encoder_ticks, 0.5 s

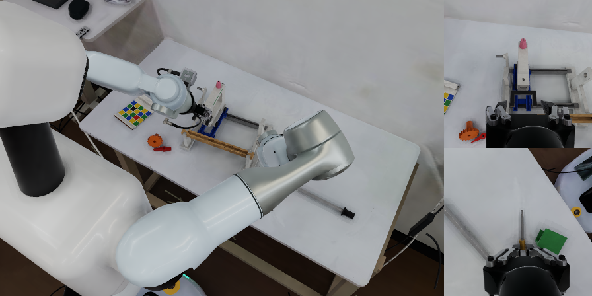R joints 36 63 -123 84 -80 27 6, 464 -222 12, 4 6 -100, -80 60 0, 12. L joints -16 -58 67 -104 -137 1 -77, 524 70 189, 47 7 -88, 14 -99 -1, 71. Camera -99 -422 1183, 46 30 -84, 52 -85 -2
2460,2766,645,3008,1135,2357,2112,12,1860,1392,2814,861,495,2058,1169,71

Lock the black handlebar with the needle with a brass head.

2556,2692,644,3102,1123,2325,2091,0,1883,1499,2888,787,668,2041,1291,72
